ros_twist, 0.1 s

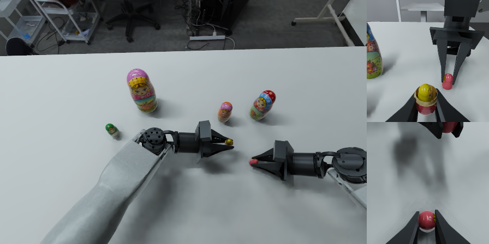R 381 -208 21, 21 76 -62, 97 -26 0, 17. L 423 -125 63, -1 -99 -14, -100 1 0, 18. Camera 254 -10 559, 44 3 -90, -1 -100 -3

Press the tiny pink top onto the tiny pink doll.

right_twist: {linear: {x: 0.000, y: 0.003, z: 0.000}, angular: {x: 0.00, y: 0.00, z: 0.00}}
right_gripper: {position: 0.002}
left_twist: {linear: {x: 0.000, y: 0.000, z: 0.000}, angular: {x: 0.00, y: 0.00, z: 0.00}}
left_gripper: {position: 0.010}
